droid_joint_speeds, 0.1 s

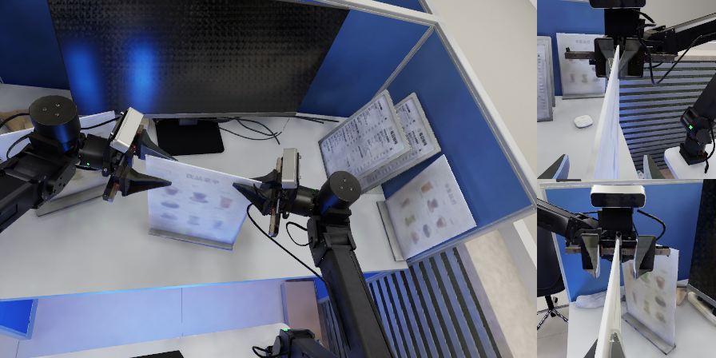R joints -5 67 49 20 -80 4, 296 -164 346, 28 96 0, 96 -28 -5, 3. L joints -25 104 82 22 80 -2, 331 -35 333, -26 -96 0, -96 26 8, 45. Camera 10 -7 878, 46 -33 -82, -15 -94 30

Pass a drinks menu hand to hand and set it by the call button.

[-0.12, -0.08, -0.30, 0.60, 0.11, 0.43, 1.00, 0.00, -0.02, 0.54, -0.54, 0.00, -0.01, 0.48]
